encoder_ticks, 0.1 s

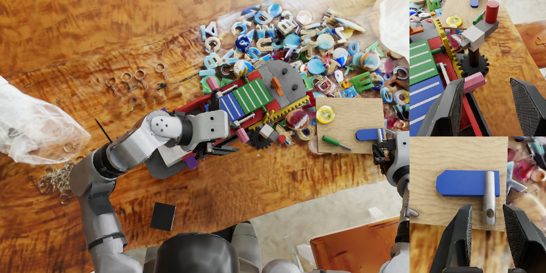R joints -70 -106 88 20 92 19 30, 295 -398 43, 70 3 -72, 10 -99 5, 26. L joints -87 40 -29 -7 -56 72 -44, 276 -56 153, 6 -84 -54, -100 -7 0, 40. Camera 117 -2 846, 23 1 -97, 4 -100 0
1253,844,3050,2275,3099,2262,2387,26,1063,2505,1713,1966,1409,2863,1552,40

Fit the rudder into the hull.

1258,850,3055,2281,3105,2253,2381,26,1063,2505,1713,1966,1409,2863,1552,40
